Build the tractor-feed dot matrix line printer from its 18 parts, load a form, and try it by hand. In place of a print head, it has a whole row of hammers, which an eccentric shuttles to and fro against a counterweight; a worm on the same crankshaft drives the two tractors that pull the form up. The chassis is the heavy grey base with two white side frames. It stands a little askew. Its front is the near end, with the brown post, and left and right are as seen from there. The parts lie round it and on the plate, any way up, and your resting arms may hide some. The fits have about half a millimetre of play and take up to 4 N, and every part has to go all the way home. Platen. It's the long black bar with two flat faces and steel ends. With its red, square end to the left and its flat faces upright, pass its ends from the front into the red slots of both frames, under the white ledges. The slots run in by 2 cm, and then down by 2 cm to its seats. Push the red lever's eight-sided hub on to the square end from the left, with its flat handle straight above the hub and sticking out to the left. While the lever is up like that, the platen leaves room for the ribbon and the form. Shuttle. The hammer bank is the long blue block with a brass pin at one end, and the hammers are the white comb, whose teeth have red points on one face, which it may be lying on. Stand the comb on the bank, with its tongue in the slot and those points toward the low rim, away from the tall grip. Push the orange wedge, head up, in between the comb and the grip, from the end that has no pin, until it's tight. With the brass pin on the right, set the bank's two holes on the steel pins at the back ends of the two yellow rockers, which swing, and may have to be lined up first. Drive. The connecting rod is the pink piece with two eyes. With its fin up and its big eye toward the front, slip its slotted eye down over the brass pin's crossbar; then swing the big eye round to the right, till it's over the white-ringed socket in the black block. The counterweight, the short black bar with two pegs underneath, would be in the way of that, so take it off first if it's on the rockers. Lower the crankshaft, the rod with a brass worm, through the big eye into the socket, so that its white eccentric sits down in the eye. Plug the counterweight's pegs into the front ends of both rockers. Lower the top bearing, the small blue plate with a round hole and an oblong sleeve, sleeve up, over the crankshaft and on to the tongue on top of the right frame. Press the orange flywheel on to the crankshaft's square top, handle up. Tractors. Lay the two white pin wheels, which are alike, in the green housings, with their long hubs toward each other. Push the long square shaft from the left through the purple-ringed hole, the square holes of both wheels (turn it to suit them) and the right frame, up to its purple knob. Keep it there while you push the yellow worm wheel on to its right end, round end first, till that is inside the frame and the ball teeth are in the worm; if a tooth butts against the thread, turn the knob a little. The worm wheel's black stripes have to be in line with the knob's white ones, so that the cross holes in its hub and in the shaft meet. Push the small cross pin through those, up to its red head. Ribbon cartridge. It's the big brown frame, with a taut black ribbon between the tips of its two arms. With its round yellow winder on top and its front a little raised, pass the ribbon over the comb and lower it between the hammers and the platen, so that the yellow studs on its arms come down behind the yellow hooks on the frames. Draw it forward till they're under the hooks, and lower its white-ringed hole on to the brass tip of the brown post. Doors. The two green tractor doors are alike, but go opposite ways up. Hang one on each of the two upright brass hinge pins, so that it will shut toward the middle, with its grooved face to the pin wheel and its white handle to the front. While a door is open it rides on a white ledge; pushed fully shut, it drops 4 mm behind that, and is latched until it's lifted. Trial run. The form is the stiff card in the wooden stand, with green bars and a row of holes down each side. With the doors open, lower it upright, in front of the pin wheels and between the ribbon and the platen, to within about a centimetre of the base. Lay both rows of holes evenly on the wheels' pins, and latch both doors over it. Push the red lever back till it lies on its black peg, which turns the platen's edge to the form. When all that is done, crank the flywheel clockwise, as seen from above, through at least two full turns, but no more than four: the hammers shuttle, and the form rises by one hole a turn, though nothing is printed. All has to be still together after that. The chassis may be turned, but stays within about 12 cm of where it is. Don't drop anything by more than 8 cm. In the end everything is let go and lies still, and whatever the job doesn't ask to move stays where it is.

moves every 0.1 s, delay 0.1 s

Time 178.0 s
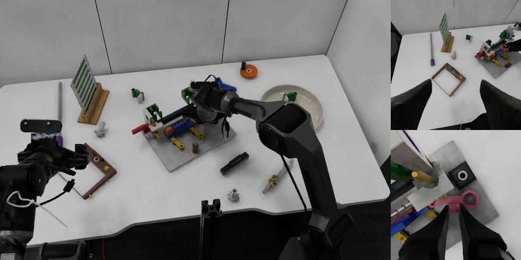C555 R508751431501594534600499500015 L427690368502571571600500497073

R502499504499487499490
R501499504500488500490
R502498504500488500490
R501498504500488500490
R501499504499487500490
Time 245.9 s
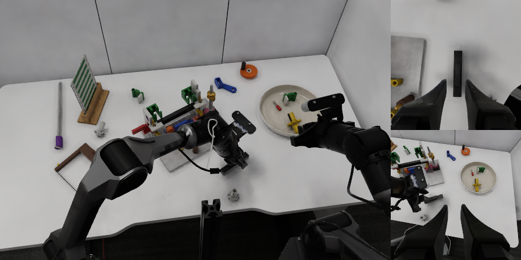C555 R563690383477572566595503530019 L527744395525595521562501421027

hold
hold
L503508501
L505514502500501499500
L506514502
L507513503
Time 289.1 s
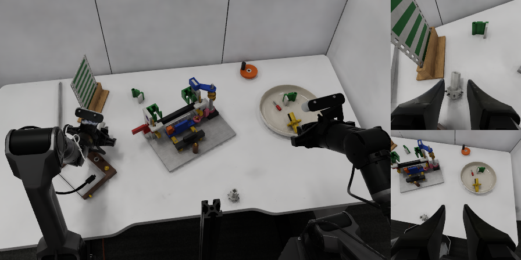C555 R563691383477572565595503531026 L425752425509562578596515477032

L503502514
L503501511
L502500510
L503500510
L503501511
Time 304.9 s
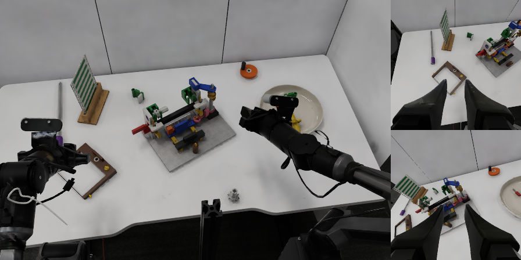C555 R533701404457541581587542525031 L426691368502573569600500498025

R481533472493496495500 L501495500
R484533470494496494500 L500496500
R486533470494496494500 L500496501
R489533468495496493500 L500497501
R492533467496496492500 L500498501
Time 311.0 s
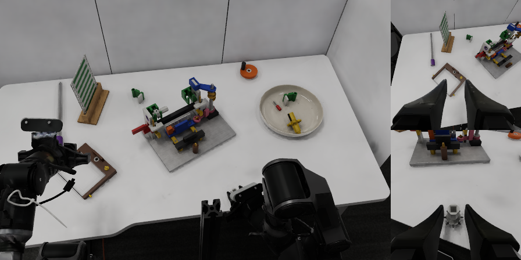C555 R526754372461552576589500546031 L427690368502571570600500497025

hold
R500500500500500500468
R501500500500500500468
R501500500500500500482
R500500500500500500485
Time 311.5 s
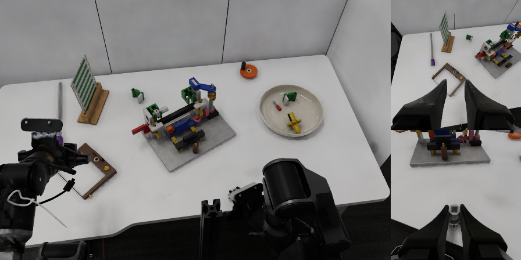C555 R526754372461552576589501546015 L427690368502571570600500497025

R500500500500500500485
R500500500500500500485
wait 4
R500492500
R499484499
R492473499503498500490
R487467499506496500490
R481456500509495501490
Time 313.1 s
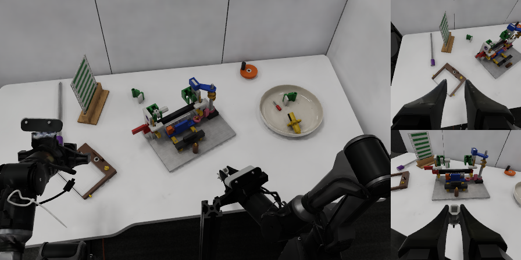C555 R517722373451535580586502551015 L427690368502571570600500497025

R494434498506493504490
R493435498504492505490
R490437496504490507490
R488438494504488509490
R486439493505487510490
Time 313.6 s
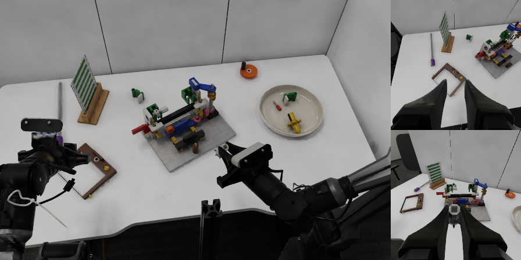C555 R515694373442524578581507558015 L427690368502571570600500497025

R486439493505487511490
R486438492507487512490
R487436491508488513490
R489435491510488513490
R491435490511488513490
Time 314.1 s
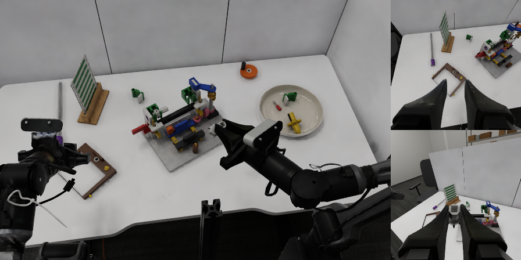C555 R511669372430508571571517568015 L427690368502571570600500497025

R493435489512488513490
R495435488512489513490
R497435486513489512490
R498434485514489512490
R499435484515489511490
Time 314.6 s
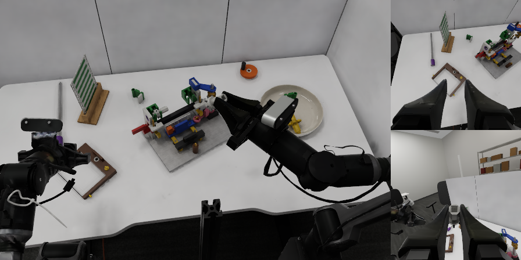C555 R510643369423485562558521578015 L427690368502571570600500497025

R500437483516490510490
R502439480516490509490
R503439479517490509490
R503441477519490507490
R502444475520490505490
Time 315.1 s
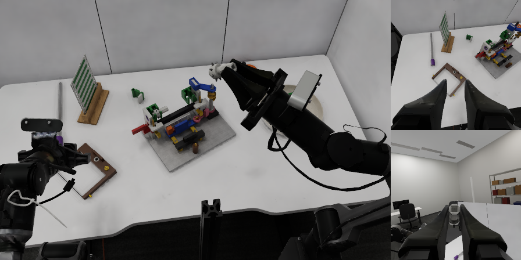C555 R513617364421461548547513588015 L427690368502571570600500497025

R498449473523492501490
R493454473524493497490
R485467476525495492490
R479477479524497488490
R477491486519499487490
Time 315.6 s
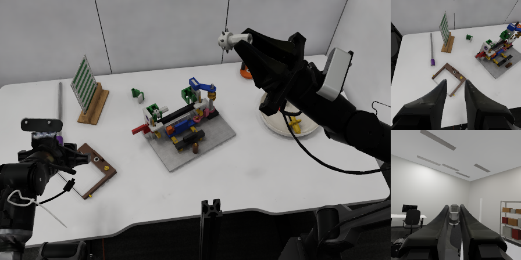C555 R515596355421446528539490592015 L427690368502571570600500497025

R479500492514500488490
R481505496510500490490
R482505498509501491490
R483504499509501491490
R485505499507501492490
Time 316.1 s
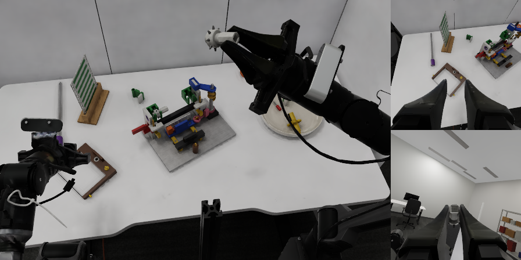C555 R509592352415452519537469587015 L427690368502571570600500497025

R488505499505500494490
R491505499503500495490
R492505499502500496490
R493505499502499497490
R493505499501499497490
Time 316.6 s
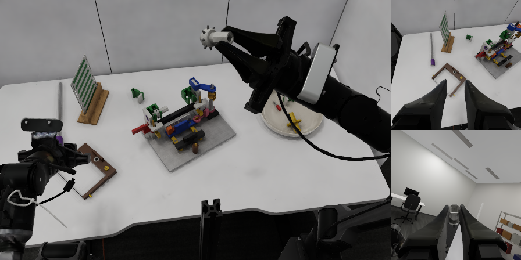C555 R507592352413454517537463585015 L427690368502571570600500497025

R494504500
R496503500
hold
hold
R490504504505502494490
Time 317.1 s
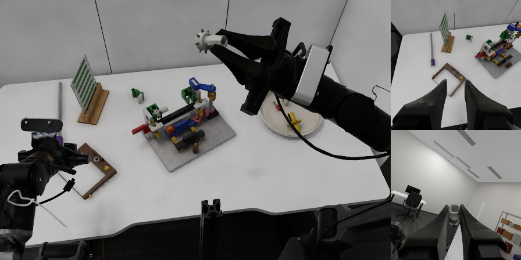C555 R506593351412456516535461585015 L427690368502571570600500497025

R479509507510505488490
R471516513512507483490
R467522517512508480490
R469526522510509480490
R470529524508509480490
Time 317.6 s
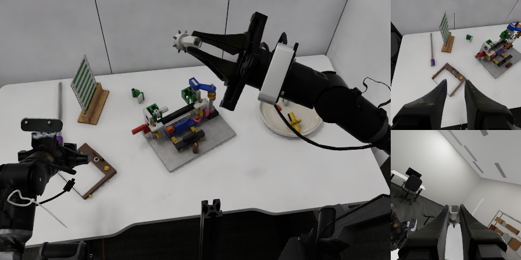C555 R495599356406472518532444576015 L427690368502571570600500497025

R481520519506507486490
R483520520505507487490
R483522522505507487490
R485519520504506489490
R485523522504507488490
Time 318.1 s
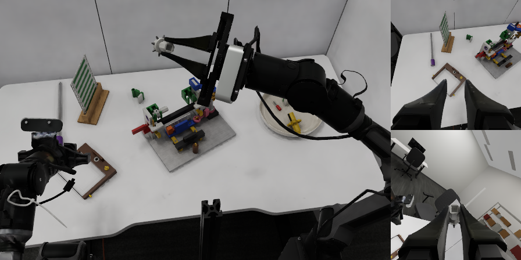C555 R486610365404491526525431568015 L427690368502571570600500497025

R484525524504507487490
R487521522504507489490
R488523523504507488490
R488525525503508487490
R490522523503507489490
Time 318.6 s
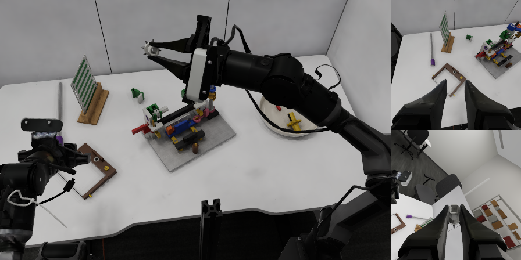C555 R479621374406508534517423562015 L427690368502571570600500497025

R490525524503507488490
R490526526503507488490
R492522523503507489490
R493524524503507489490
R494526526503508488490
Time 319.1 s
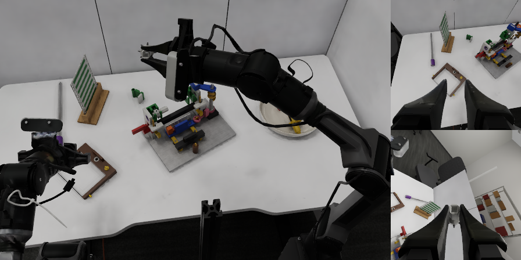C555 R474633384413523543507419558015 L427690368502571570600500497025

R495523523502507490490
R496525524502508489490
R496527526503508488490
R498523524503507490490
R499525526503508489490
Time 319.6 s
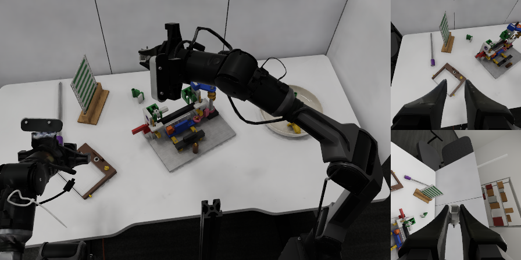C555 R471644393422535552499416555015 L427690368502571570600500497025

R500526527503509488490
R501522524503508490490
R503524525503508489490
R504525527503509488490
R504522524502508490490
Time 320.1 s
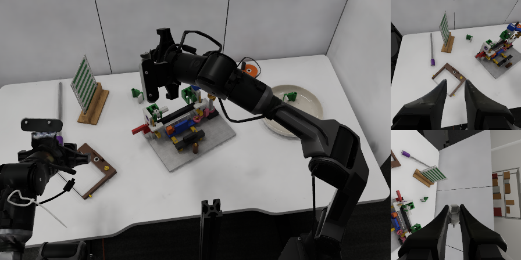C555 R471657404436547561489416552015 L427690368502571570600500497025

R505524525502509489490
R506525527503510489490
R507521524503509490490
R509523525503509489490
R510524526504510488490
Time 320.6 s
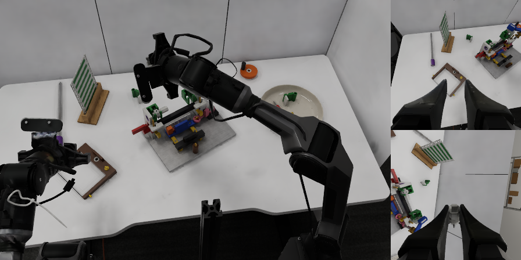C555 R472669414451554569481417552015 L427690368502571570600500497025

R509521523504509490490
R510523524504510490490
R512524525504510489490
R512521523504509490490
R513523523504509490490
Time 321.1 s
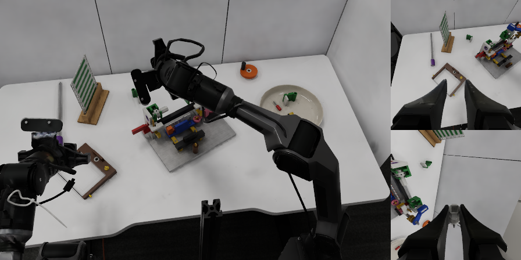C555 R476682424472558576472419551015 L427690368502571570600500497025

R513525523504510490490
R513523520504509491490
R513527520504509491490
R513529519504509491490
R513530518504508491490
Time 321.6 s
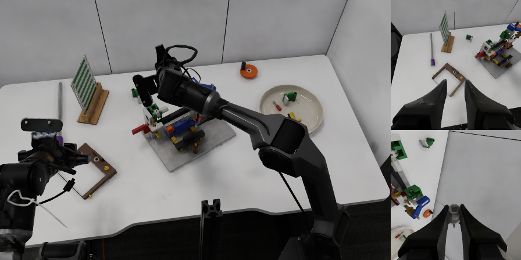C555 R480693433489557581467421551015 L427690368502571570600500497025

R513535515503507491490
R512538513502506492490
R511540512502506494490
R509540508501504496490
R507536505501503497490
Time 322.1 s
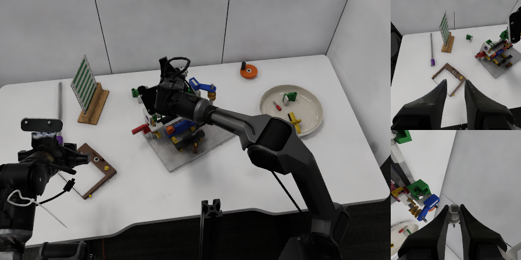C555 R485709439503556583463424553015 L427690368502571570600500497025

R504530503
R503524503
R502516502
R502513501500499500490
R501511500
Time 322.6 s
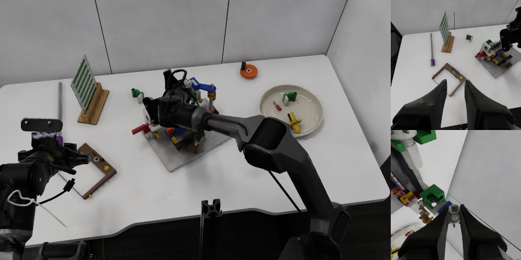C555 R487721440507556583462425554015 L427690368502571570600500497025

R501510500
R501510500
R501509500
R501509500500500500490
R501508500
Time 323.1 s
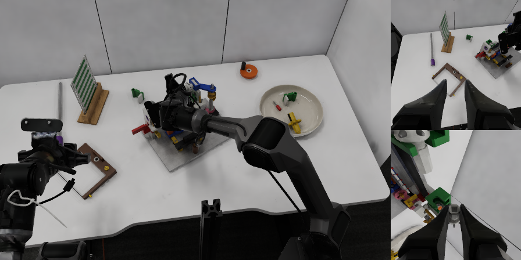C555 R488725440507556582462425555015 L427690368502571571600500497025

R501507500
R501504499
hold
hold
hold
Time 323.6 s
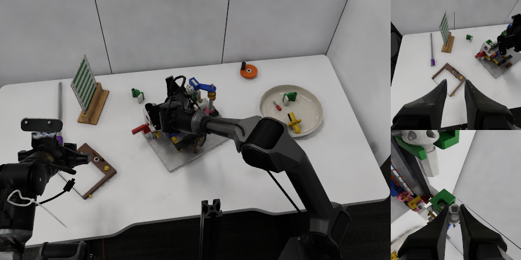C555 R488728440508557582463425555015 L427690368502571571600500497025

hold
hold
R500497500
R500497500
R500497500
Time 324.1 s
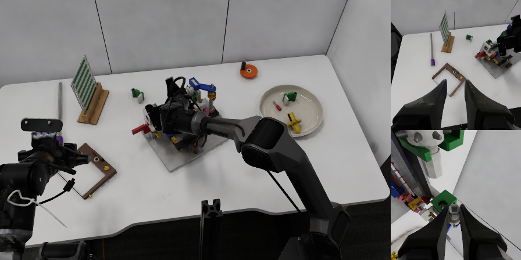C555 R488728440508557582462426555015 L427690368502571571600500497025

R500497500
R500497500
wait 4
R498503499
R497505498501500501490
R497506498501500502490
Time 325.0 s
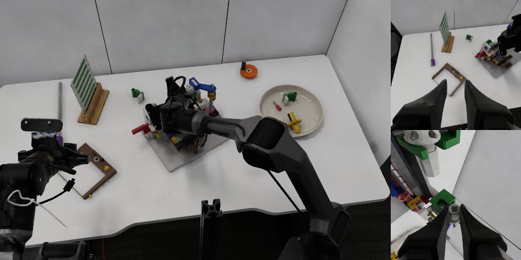C555 R488728440507556582463425554015 L427690368502571571600500497025

R498506498
R498505498
R498504499
R498504499
R499503499
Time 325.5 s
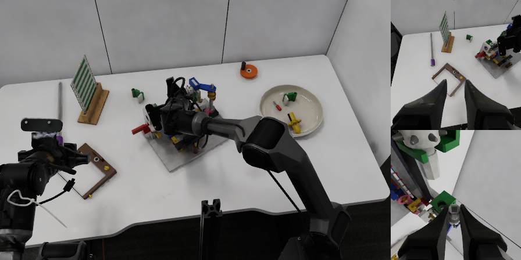C555 R488728440506555583464424554015 L427690368502571571600500497025

R499504499
R499503499
R499503499
R499503499
R499503499
R499502499
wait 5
R500501499499501500490
R500503499
R500502499
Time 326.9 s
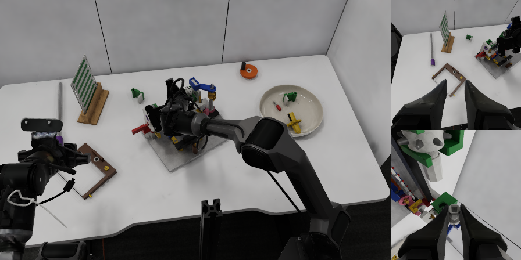C555 R488729439506556583464424554015 L427690368502571571600500497025

hold
R501501500
R501503500
R501504500
R501504500
R503505502
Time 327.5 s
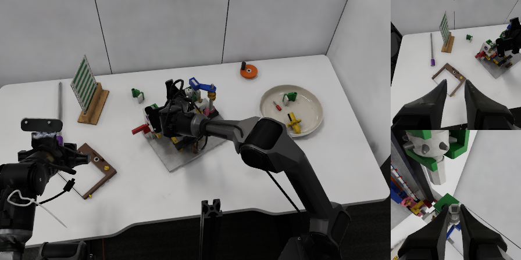C555 R488730439506556583464424554015 L427690368502571571600500497025

R504507503
R504506502
R504506502
R504505501
R504506501
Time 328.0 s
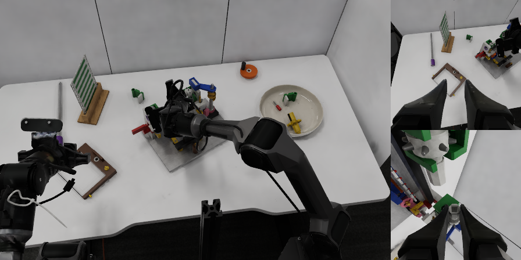C555 R487730439506555583464424554015 L427690368502571571600500497025

R504505501
R504505501
R503505501
R503505501
R503504501
R503504500
R503504500
R503504501
R502504501
R502503500
R502503500
R502503501
R502503500
R502503500
R502502501
R501502501
R501502501
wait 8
R501500501
R500498502
R502498502
R503498503
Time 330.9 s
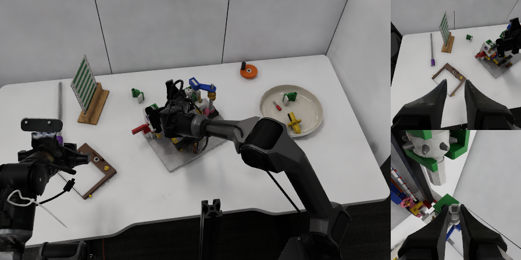C555 R488730439506555583464423553015 L427690368502571571600500497025

R500500501
R496499499
R497493499
R497488499
R497486499
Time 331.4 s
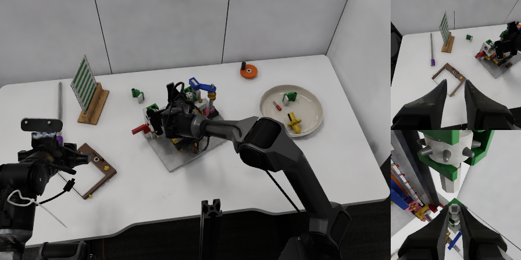C555 R488735440506558581463425556015 L427690368502571571600500497025

R497485499
R497485499
R497485499
R497486499
R498487499
R499488500
R499490500
R499491500
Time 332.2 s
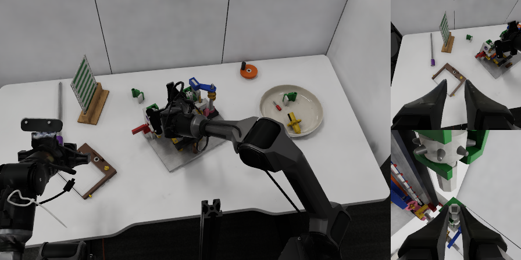C555 R488734440507557582464425556015 L427690368502571571600500497025

R499493500
R499495500
R499496500
R499497500
hold
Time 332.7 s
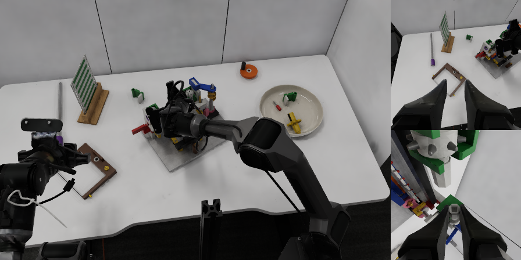C555 R488732439507556582464425555015 L427690368502571571600500497025

R498502501
R498502501
R498502501
R497502501
R497502500
R497502500
R497502500
R498502500
R499502500
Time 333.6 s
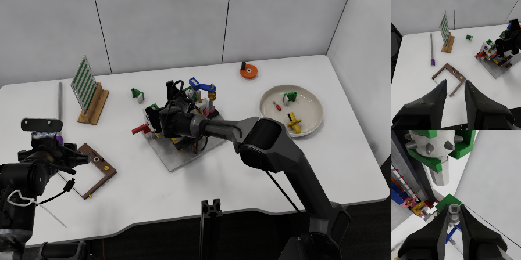C555 R488731439507556583464424555015 L427690368502571571600500497025

R499505499
R499507499
R500510499
R500513499
R500513498
R500513498
R500514499
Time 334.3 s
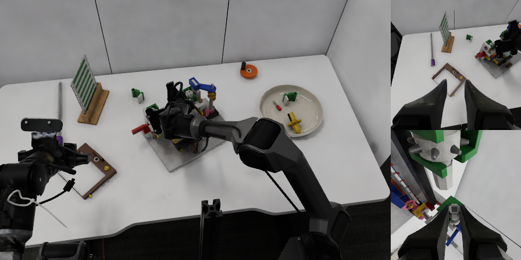C555 R488733440507556583465424554015 L427690368502571571600500497025

R501512499
R501510499
R501507499
R501506499
R501506499
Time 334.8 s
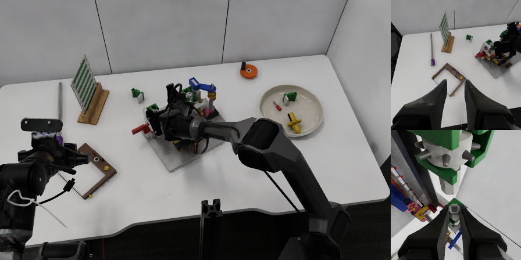C555 R488735440507556583465424554015 L427690368502571571600500497025

R501506499
R501506499
R501504499
R500502499
hold
hold
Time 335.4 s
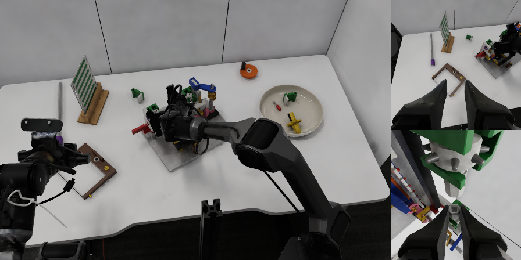C555 R488736440507556583464424554015 L427690368502571571600500497025

L497501510496499500500
R500500500 L494503520493498501500
R500500500500500500514 L490508531489497502500
R500500500500500500509 L488514536486496502500
R500500500500500500506 L488513531488496502500
R500494492 L487515530489496501516
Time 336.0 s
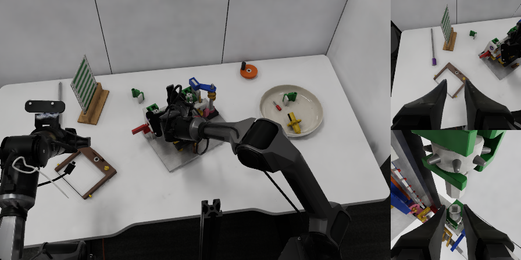C555 R488736440507556582464424555025 L424692378499579562600502499025

R499489485 L485518531488495501516
R499486482 L486518528489496500509
R507480486500503503500 L484521528489496500500
R516477493499507505500 L483525528488496500500
R521478498499508505500 L484523525489497500500
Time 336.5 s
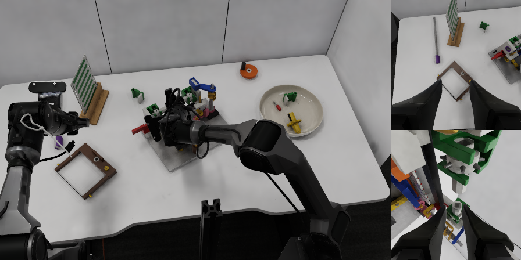C555 R487734435505557582464425555024 L418700391496587548600502504041

R528476501498510507500 L483526524489497500500
R534475502497512508500 L482528524489497500500
R535476504497513509500 L483528521489497500500
R537475503497513509500 L482530519489498499500
R538476501496513510500 L480532518489498499500
